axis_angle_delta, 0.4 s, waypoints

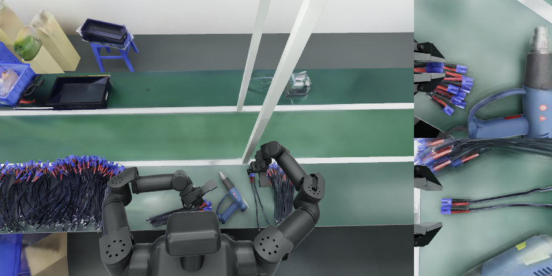R 423 -339 86, 0 1 -100, -2 100 1, 50. L 270 -8 97, 10 -15 -98, -86 -51 -1, 17. Camera 29 -38 1274, 47 -2 -88, -3 -100 1

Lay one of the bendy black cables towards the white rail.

right position: -0.2 -0.1 1.3; rotation: -0.80 -0.29 0.53 0.3; gripper: 5.1
left position: 0.0 0.0 0.0; gripper: 0.8
